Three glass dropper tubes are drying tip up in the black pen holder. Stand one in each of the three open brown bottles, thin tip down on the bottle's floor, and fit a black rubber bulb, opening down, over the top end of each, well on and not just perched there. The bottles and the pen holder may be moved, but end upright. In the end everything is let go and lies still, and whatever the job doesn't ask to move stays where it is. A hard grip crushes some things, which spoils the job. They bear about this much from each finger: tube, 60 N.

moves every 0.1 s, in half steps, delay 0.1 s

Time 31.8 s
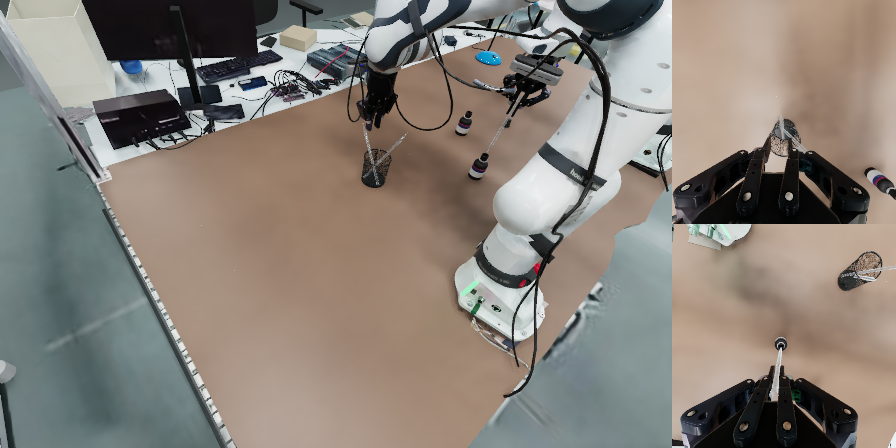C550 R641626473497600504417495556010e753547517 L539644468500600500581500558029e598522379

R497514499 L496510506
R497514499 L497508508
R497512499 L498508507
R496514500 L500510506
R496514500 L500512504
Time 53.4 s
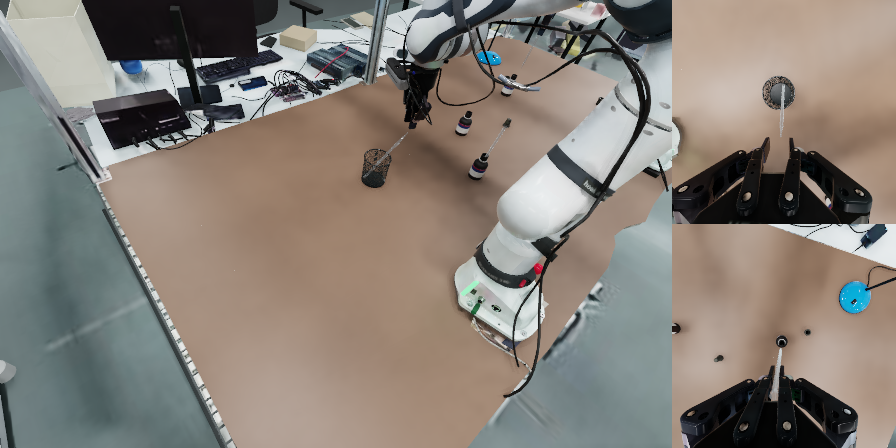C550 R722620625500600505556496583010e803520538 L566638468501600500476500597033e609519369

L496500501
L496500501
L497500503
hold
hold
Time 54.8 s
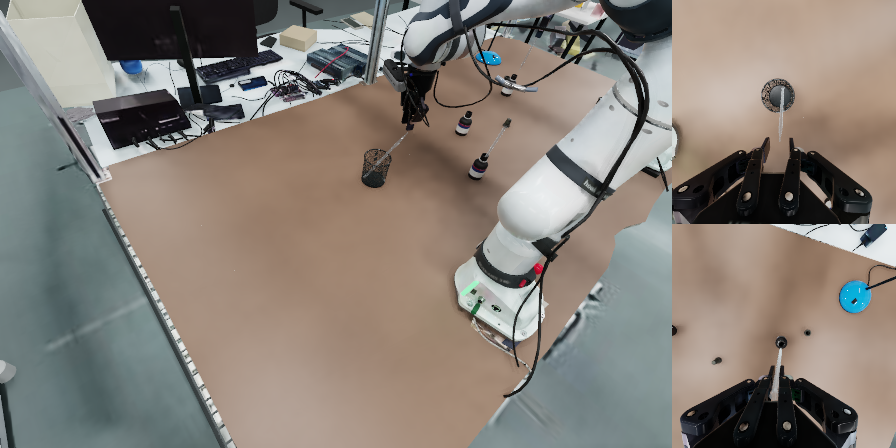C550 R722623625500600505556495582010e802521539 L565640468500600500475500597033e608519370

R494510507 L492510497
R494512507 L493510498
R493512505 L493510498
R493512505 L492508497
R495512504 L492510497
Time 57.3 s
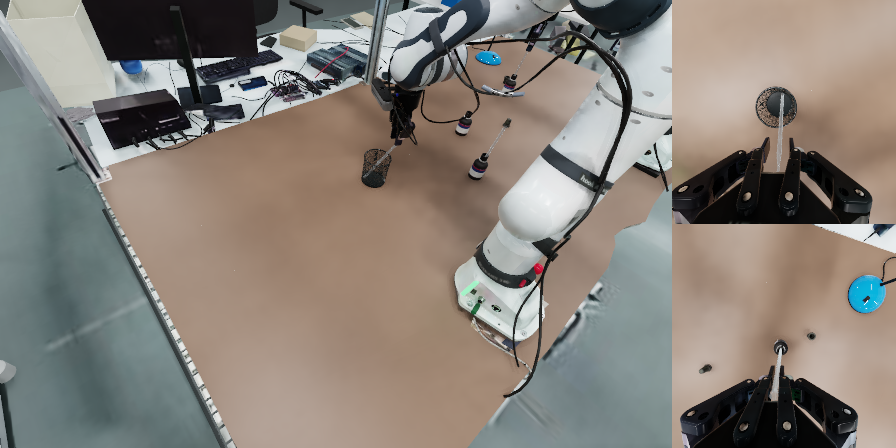C550 R720637627500600505556495582010e798522545 L559653467500600500475500597033e602521377

R499514503 L499512498
R499514503 L498512501
R499514503 L499512498
R499514503 L499514498
R499514503 L499512498
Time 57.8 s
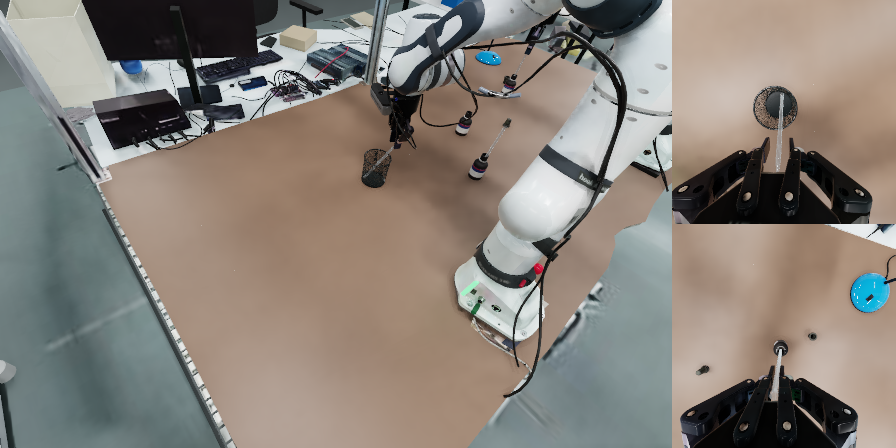C550 R720640627500600505556495582010e797523547 L559656467501600500475500597033e601522378

R500514500 L499510498
R500516500 L499512498
R499516503 L499512498
R499512503 L500512500
R499514503 L498506501
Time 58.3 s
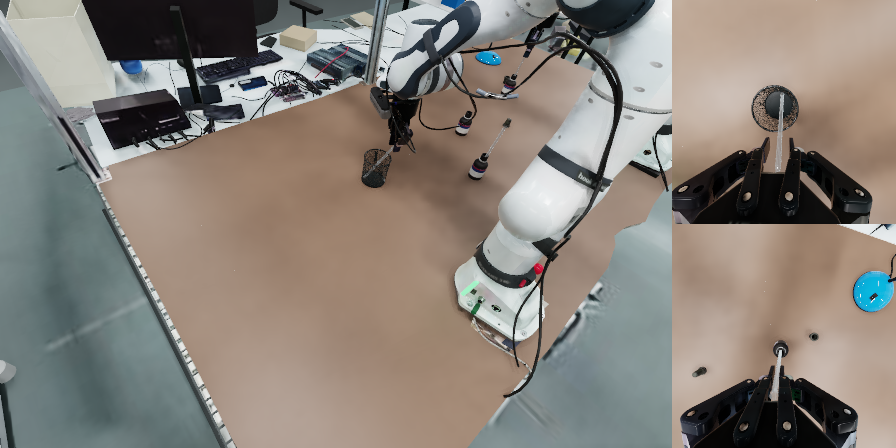C550 R720644627500600505556495582010e796523548 L559659466501600500475500597033e600522380

R501514502
R499514503
R499514503
R498514501
R500514500
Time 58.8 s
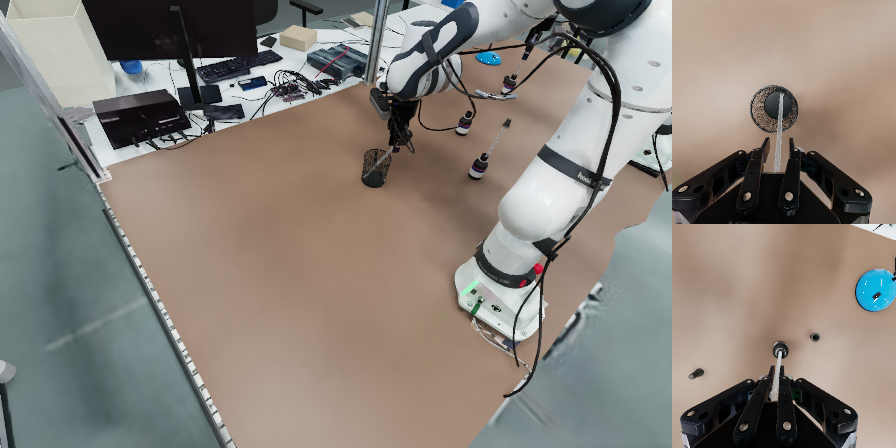C550 R720646627500600505556495582010e795524549 L558659467500600500475500597033e599522380

R498514501
R499514503
R499512503
R501512502
R500512500
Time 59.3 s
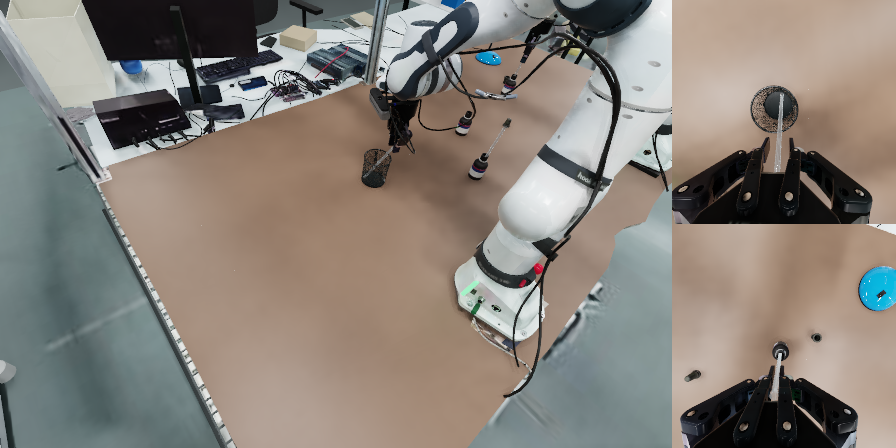C550 R720650627500600505556495582010e794525551 L558659467500600500475500597033e599522380

R498516501
R498518501
R498512501
R500500500
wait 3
R500500500500500500526 L500500500500500500467
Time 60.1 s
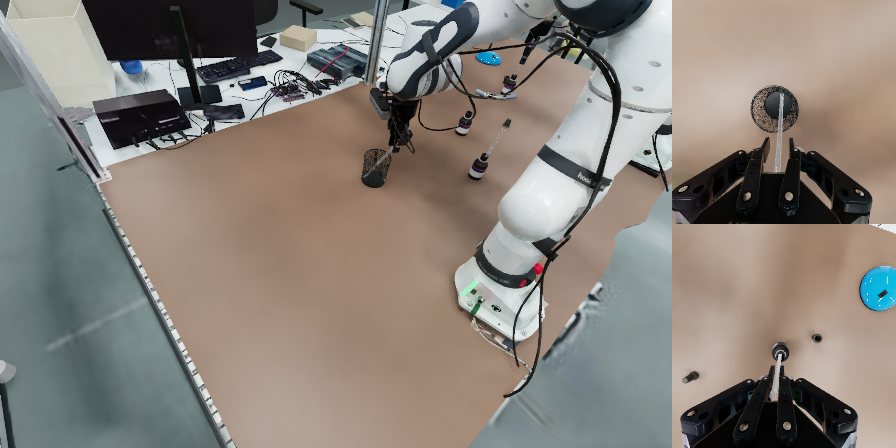C550 R720651627500600506556495582010e794525551 L558659466500600500475500597033e599522380

R500500500500500500526 L500500500500500500468
R500500500500500500525 L500500500500500500470
R500500500500500500515 L500500500500500500481
R500500500500500500506 L500500500500500500490
L500500500500500500492
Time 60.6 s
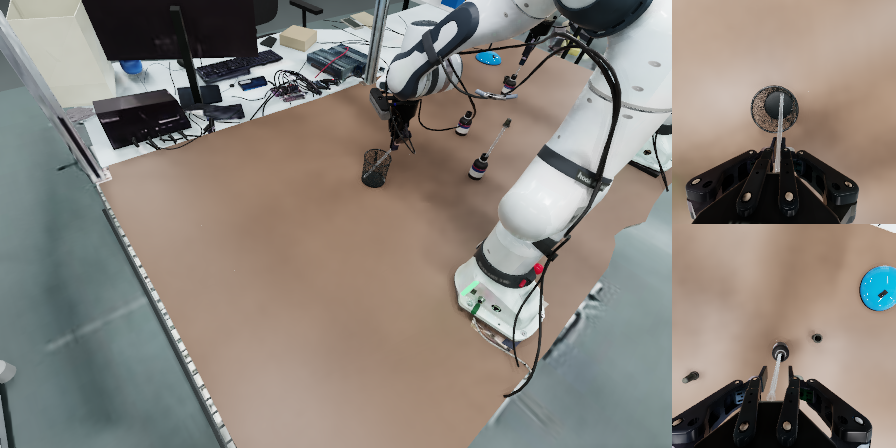C550 R720651627500600506556495582036e794525551 L558659466500600500475500597009e600522380

L500500500500500500492
L500500500500500500492
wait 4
R500486500 L507488502
R499472498 L514478503
R500452496 L526460505
R500444494 L531452508
R491428488 L533434509
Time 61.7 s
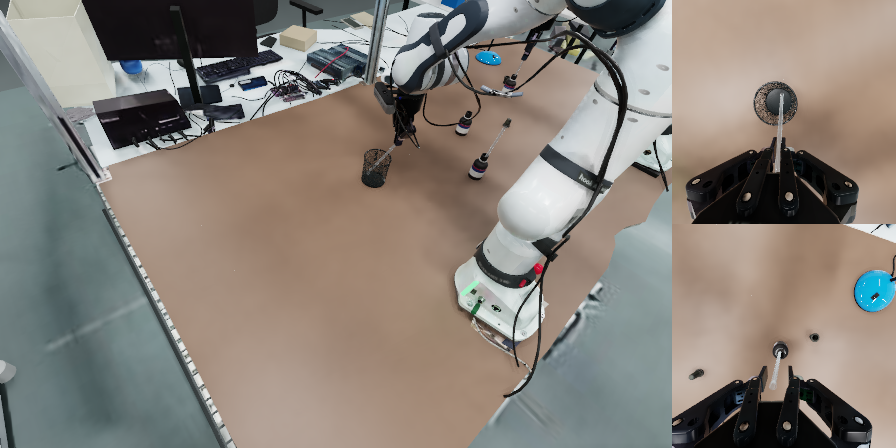C550 R720644627500600506557495582035e796523548 L562654467500600500475500597009e603521377

R483416483498498501500 L533420509
R476408477494492502500 L528408506
R476410475491488504500 L524408506
R477424479489488504500 L515436505
R477434479489486506500 L511464507501502497492
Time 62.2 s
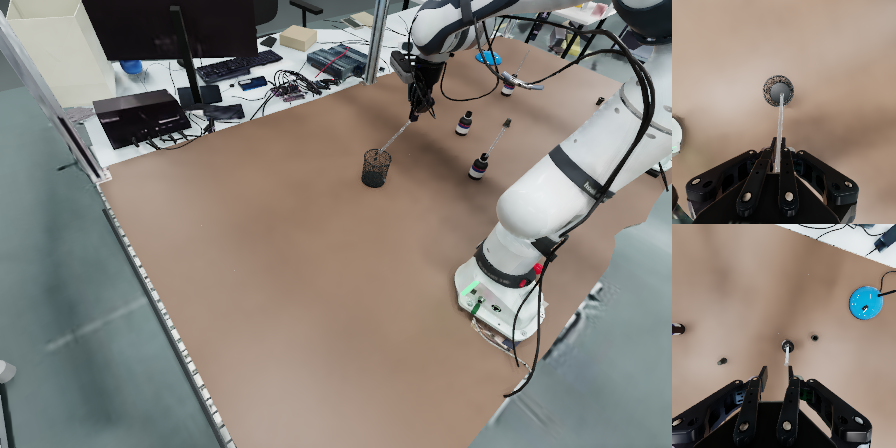C550 R715622622498600502552499586035e800521541 L568632469500600500475500597009e610519367

R480448482491486505500 L507484506
R480444482491486505500 L507482506504508494492
R478440481489484506500 L508480505503512492492
R478442482489484506500 L508484505505512492492
R480444482489484506500 L507486508508516493492
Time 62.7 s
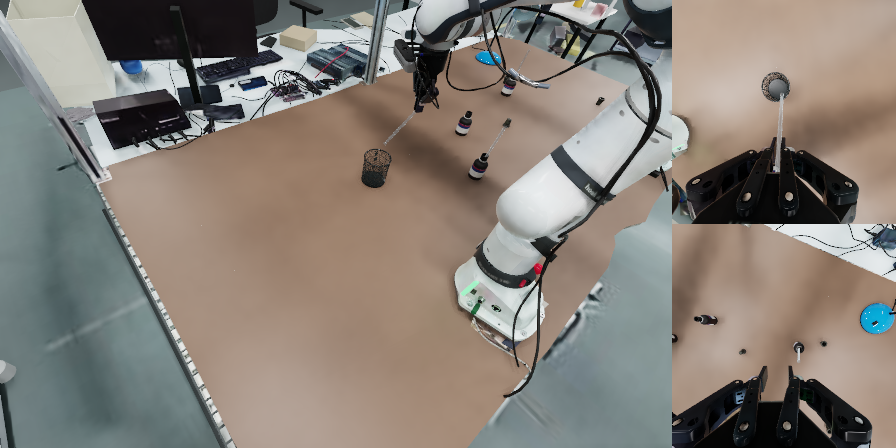C550 R710606617493600493539509591035e800521540 L570627470504600503481498598009e612519364

R478442482490484508500 L509484507511520489492
R477444483490486508500 L508486505511518489492
R478444482490484508500 L508488505511520489492
R473444480488482509500 L509486507513522489492
R477446483490486508500 L509486507513520489492
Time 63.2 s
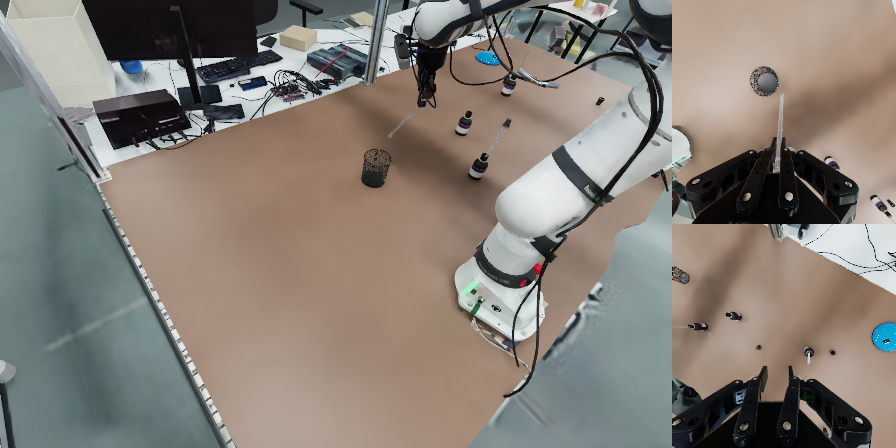C550 R704591612488598484525519595035e800521541 L572623472513599510498490599009e612519361

R475446479492486507500 L508486505514520491492
R469450475491484510500 L512486508515522490492
R467452476491486510500 L509486507514518491492
R465456475491484510500 L509486507515520490492
R460456468490480512500 L512484510518526491492
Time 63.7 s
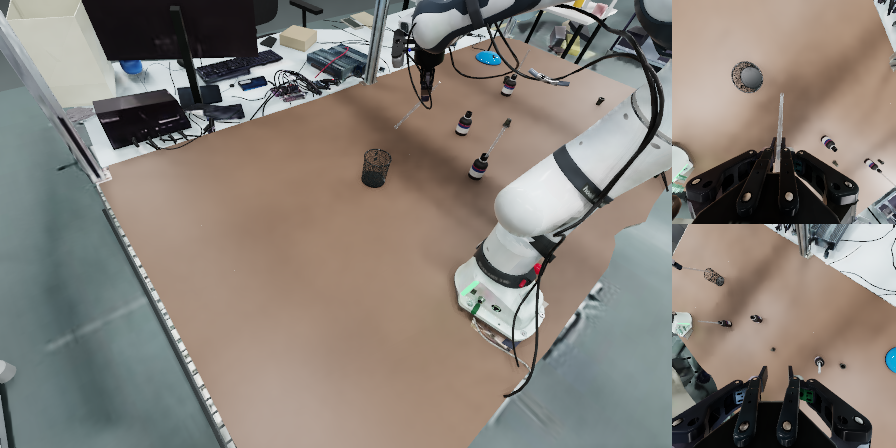C550 R697578606483595474510528596035e797522544 L574619473523595519515477596009e612519359

R467468474493486509500 L510486509514518492492
R470472477491486510500 L508486505517518494492
R460472468490480514500 L515482511522526492492
R448468458487478518500 L515480511526528490492
R448474458489480517500 L513482512526528490492
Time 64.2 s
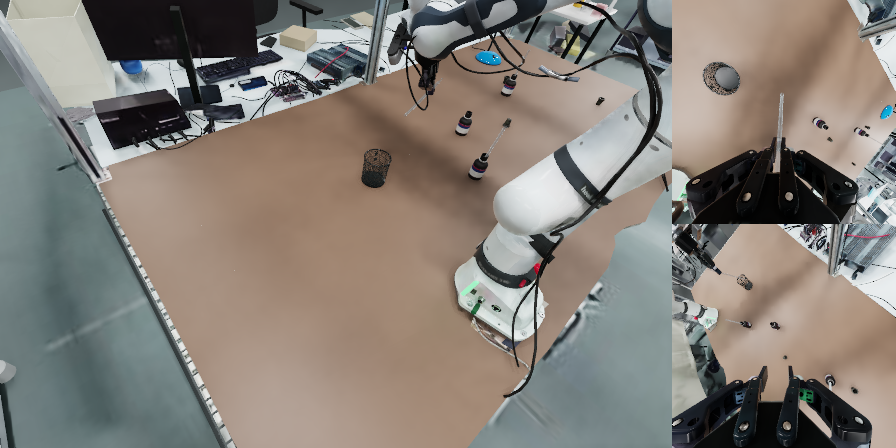C550 R687569598477590463490536593035e793524548 L577615476535589529533460585009e611519357

R447482456490480519500 L515482516527526492492
R445486457490480519500 L514482514529526491492
R443492457490482519500 L514482514529526493492
R443496457491482521500 L514482514530526495492
R443500455491482521500 L515482516530524495492
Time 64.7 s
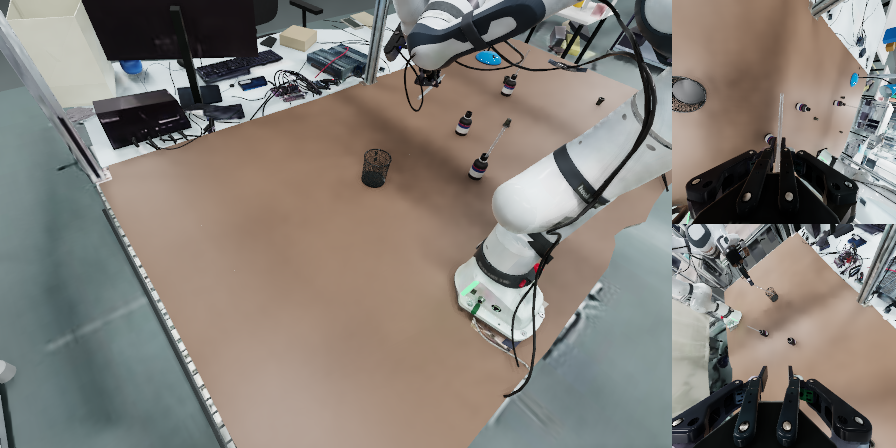C550 R674565586471582450467540585035e789526551 L581610479549578540549438562009e609519356

R444500455493482520500 L515482516532522494492
R443500455493482522500 L513484517533522496492
R443500457491482522500 L515484516533520496492
R445502457491484522500 L515484516533520496492
R443502457492484524500 L512484515533520498492
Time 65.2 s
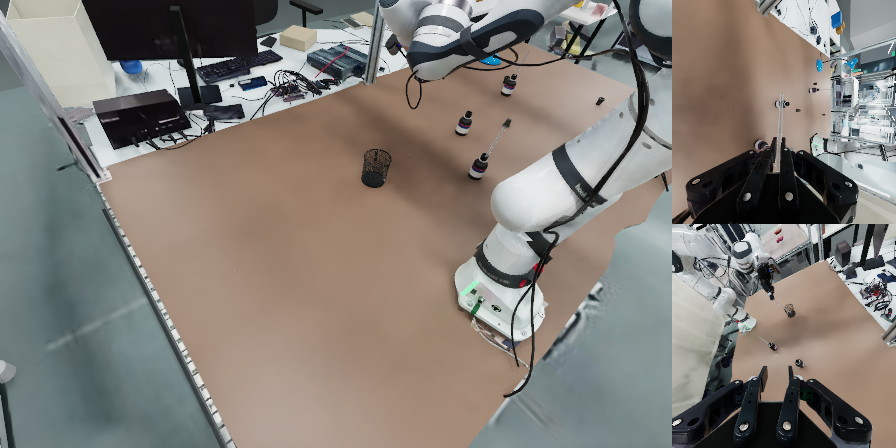C550 R660564574465571439446538575035e784529553 L585605482560563549556423530009e607519356

R442504454492486524500 L511484517534518500492
R444504455492486524500 L513482517536516499492
R445508457494486524500 L513482517536514499492
R443506457494486524500 L512484515536514499492
R443508455493488526500 L512484519536514499492
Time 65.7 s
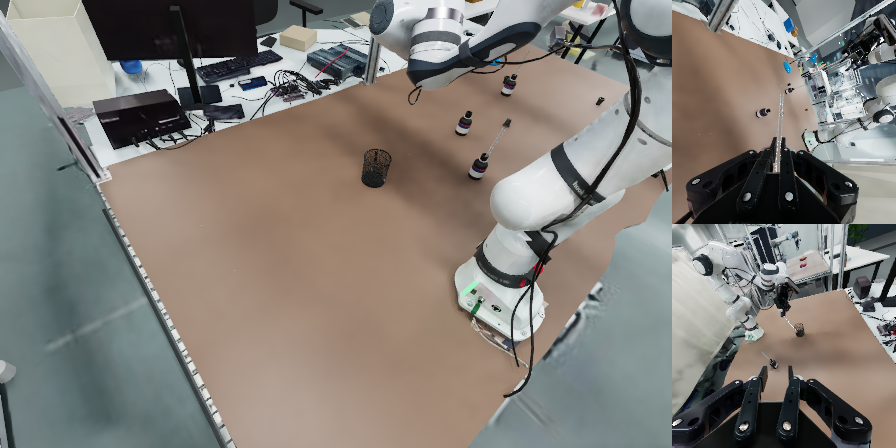C550 R645565562460559429428528564035e779532555 L589600485569546556559419495009e605519358

R443508455493488526500 L512484519538512498492
R445514457495488526500 L510484520539510500492
R444512455495488526500 L511484517537510501492
R443514457493490526500 L513486517537508501492
R445516457493492526500 L512486519537506503492
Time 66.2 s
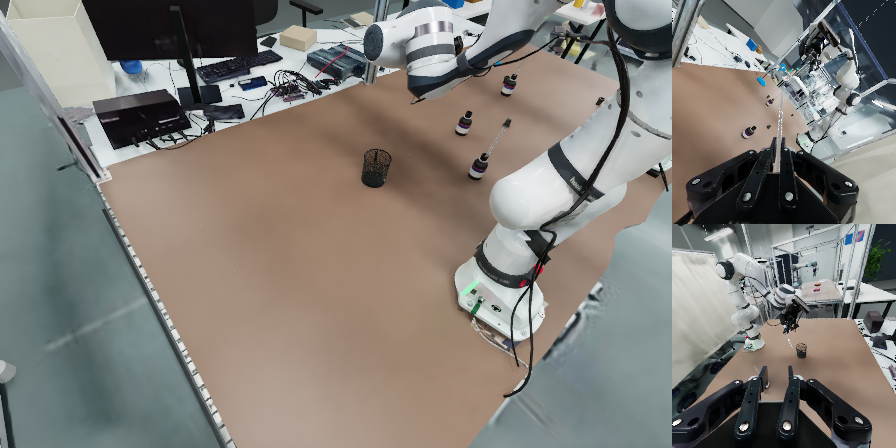C550 R633568551457546422417515554035e773536558 L592596489574529560557426465009e603519362

R450516457495494521500 L510486520532504501492
R457514461497496516500 L509488518523502500492
R469506475499498509500 L503492514515502501492
R478508481498500507500 L506492515509500501492
R480508480 L506490515506500500492
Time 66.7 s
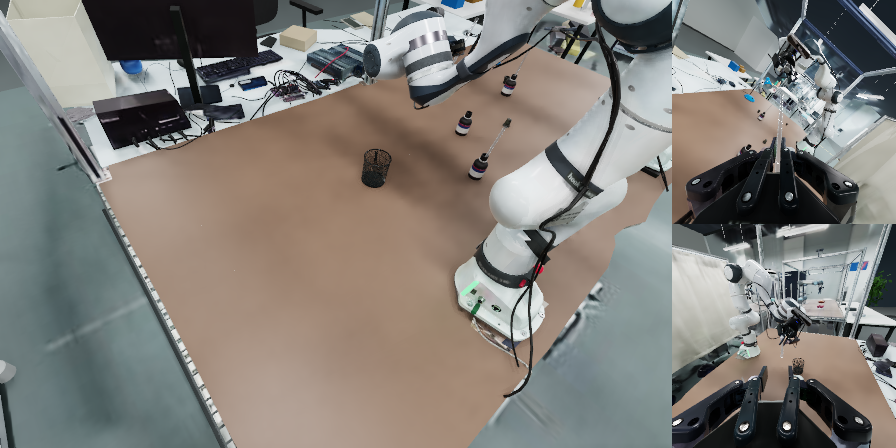C550 R621571540455535418413502549035e766542559 L595592493577514563556438445009e601520366

R481510477500500504500 L506494517
R489506487 L502498512
R493504492 L501498515
R493506492 L504496516
R491508486 L505496519
